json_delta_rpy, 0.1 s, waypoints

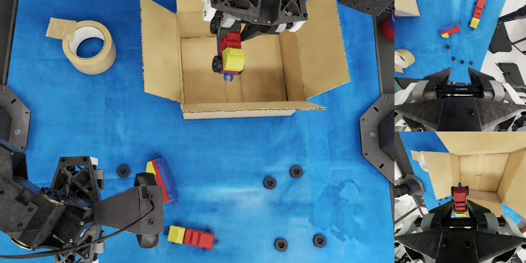R 120 -52 264, 0 30 -95, 7 -95 -30, 31. L -168 163 220, 3 -1 -100, -100 -8 -3, 43. Camera -162 14 789, 21 -2 -98, 2 -100 2

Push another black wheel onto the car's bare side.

{"right": {"position": {"x": 18.0, "y": 0.3, "z": -4.0}, "rotation": {"roll": -4.2, "pitch": 0.3, "yaw": -0.7}, "grip": 0.31}, "left": {"position": {"x": 0.7, "y": 0.1, "z": -0.4}, "rotation": {"roll": 0.2, "pitch": 0.1, "yaw": 0.1}, "grip": 0.79}}
